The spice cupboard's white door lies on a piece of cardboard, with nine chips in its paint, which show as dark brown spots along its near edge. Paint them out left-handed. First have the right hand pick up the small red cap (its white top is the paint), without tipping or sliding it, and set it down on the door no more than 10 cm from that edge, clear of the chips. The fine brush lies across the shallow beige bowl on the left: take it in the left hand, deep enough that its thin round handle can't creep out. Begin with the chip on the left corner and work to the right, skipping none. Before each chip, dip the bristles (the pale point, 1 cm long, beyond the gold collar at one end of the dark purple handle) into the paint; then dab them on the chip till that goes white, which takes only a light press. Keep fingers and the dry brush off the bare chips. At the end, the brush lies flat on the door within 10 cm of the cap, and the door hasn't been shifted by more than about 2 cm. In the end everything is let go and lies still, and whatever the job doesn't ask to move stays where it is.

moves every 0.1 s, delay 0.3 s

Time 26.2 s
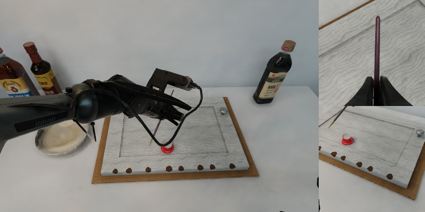C546 R556587280455545577586500551099 L503605348533577555586500449004

L515501510501494499497
L508504506501496499497
L503506503
L500506501
L500507500
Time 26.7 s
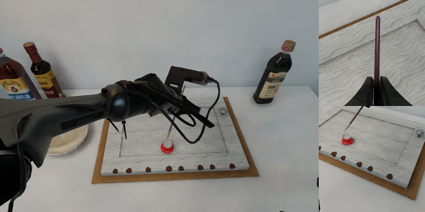C546 R556587280455545577586500551099 L512606352529575560590499457004

L500508499
L501508500
L501508500
L501506500
L501503500
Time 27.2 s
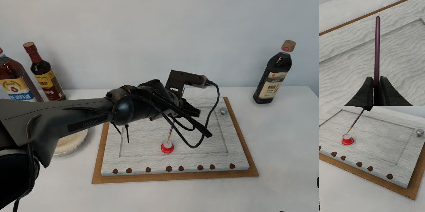C546 R556587280455545577586500551099 L512609353528575561591499459004

hold
hold
hold
L501493500
L501486500
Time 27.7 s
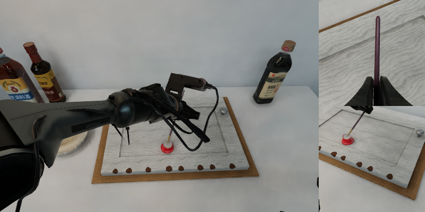C546 R556587280455545577586500551099 L512611353528574561591499459004

L489485497499498500497
L478485494498495500497
L466488490497492500497
L457494488496490501497
L454498488496488501497
L453500488497488501497
L453501488497489501497
